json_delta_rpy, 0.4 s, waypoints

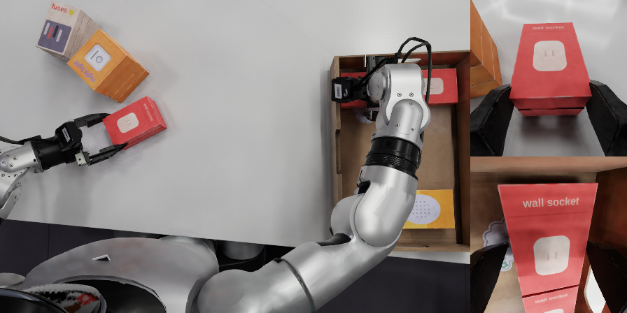R 310 -334 24, 19 4 -98, 98 0 19, 66. L 244 113 38, 38 -81 -46, -90 -44 2, 52. Camera 147 -198 740, 7 13 -99, 1 -99 -13

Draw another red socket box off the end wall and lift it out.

{"right": {"position": {"x": -12.8, "y": -0.5, "z": 0.8}, "rotation": {"roll": -0.5, "pitch": 0.9, "yaw": 0.2}}, "left": {"position": {"x": 0.4, "y": -0.6, "z": -0.6}, "rotation": {"roll": 0.2, "pitch": -0.2, "yaw": -0.2}, "grip": 0.52}}
